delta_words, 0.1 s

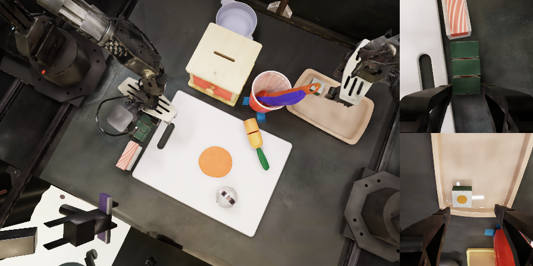R 344 618 246, 0 100 6, -44 5 -90, 57. L -137 683 176, -20 94 -28, -82 -1 57, 36. Camera 707, 0 98 19, 100 0 0

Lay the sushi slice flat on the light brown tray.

R up 19 near 28 tipaway 4 ccw 5 open 1 L up 3 tipaway 0 close 36
